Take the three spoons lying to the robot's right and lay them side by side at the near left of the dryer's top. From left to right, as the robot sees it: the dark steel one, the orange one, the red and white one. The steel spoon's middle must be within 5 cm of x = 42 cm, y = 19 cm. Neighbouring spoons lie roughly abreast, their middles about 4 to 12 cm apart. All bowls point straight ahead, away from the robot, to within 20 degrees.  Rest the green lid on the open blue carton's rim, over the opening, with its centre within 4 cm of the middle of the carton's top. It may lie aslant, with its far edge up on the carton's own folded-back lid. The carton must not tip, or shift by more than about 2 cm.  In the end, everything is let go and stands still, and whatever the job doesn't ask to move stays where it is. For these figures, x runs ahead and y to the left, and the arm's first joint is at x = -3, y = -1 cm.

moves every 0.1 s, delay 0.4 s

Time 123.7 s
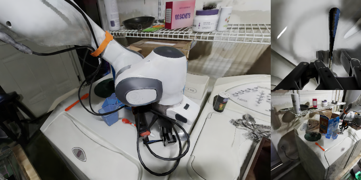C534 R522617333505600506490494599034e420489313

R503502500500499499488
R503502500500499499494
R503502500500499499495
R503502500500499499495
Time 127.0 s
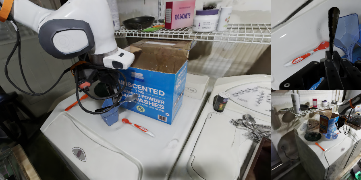C534 R475587357503600509456493590005e381474294

R423496542500489501495
R426497545500489501495
R429498548500489501495
R433499551500490500495
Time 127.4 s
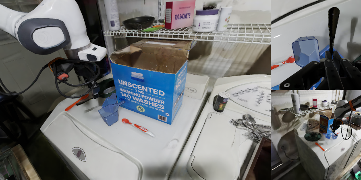C534 R449586374503600509442495581005e372474289

R437502555500490500495
R439505558499490501495
R444518556499491501495
R449530553499492501495
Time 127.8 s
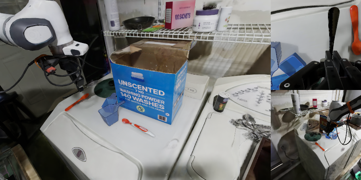C534 R430586388502600509432494573005e371474290

R464549538499496501495
R477564524
R490564512
R496558504497502500495
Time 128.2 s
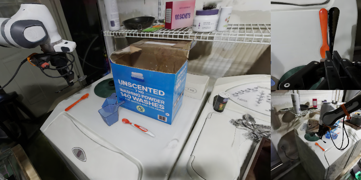C534 R410590407501599511421494562005e374474299

R498541500498502499495
R499525498
R500511497499502498495
R501503496499502498495
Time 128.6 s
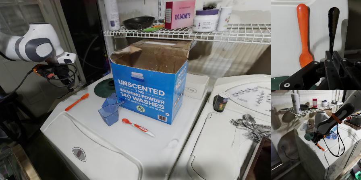C534 R404608414498599511420492560005e381476313

R501499496499502497495
R501497495499502497495
R501497495499502497495
R501497495
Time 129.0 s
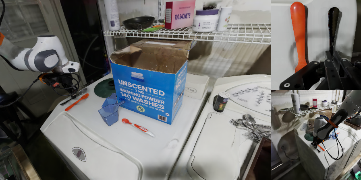C534 R404616414498599510420492560005e385478319

R501497495
R501497495
R500497495
R500497495
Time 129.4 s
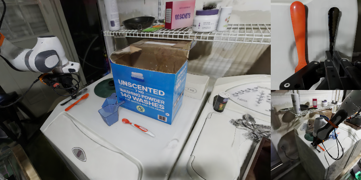C534 R404616415498599510420493560005e385478320

R500497495
R501497495
R501497495
R501497496
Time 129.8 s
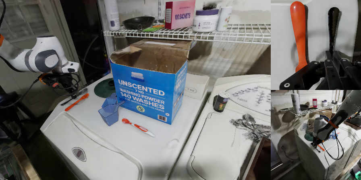C534 R404616415500600510421494561005e385478320

R500497497
R499498498
hold
hold
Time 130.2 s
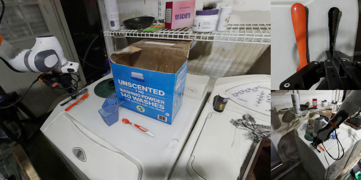C534 R404616414500600509421494561005e385478319

hold
hold
hold
hold
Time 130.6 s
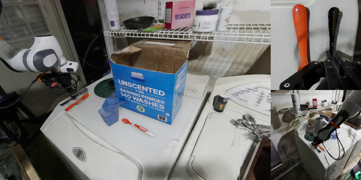C534 R404615413501600510421495561005e384477318

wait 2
R500500502500500501529
R500500502500500501529
R500500502500500501527
R500500502500500501517
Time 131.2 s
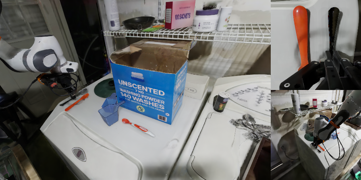C534 R404616413501600509421495561005e384477318

R500500502500500501509
hold
hold
hold
